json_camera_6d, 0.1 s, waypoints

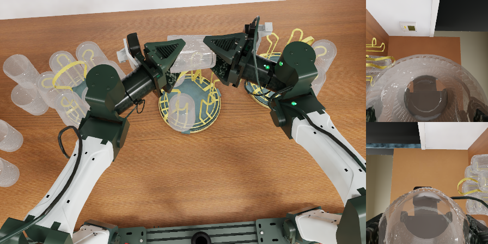R 54 -153 654, -90 -41 17, 2 33 94, 67. L -7 -143 652, 78 -60 19, -2 -33 -94, 76. Camera 903, -2 -34 -94
{"right": {"position": [0.054, -0.153, 0.654], "rotation": [0.439, -0.850, 0.292, 0.022, 0.334, 0.942], "gripper": 0.067}, "left": {"position": [-0.007, -0.143, 0.652], "rotation": [-0.629, -0.728, 0.273, -0.025, -0.332, -0.943], "gripper": 0.076}}

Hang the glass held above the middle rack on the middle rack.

{"right": {"position": [0.054, -0.153, 0.653], "rotation": [0.433, -0.854, 0.287, 0.028, 0.331, 0.943], "gripper": 0.026}, "left": {"position": [-0.007, -0.143, 0.652], "rotation": [-0.625, -0.728, 0.281, -0.024, -0.342, -0.939], "gripper": 0.041}}
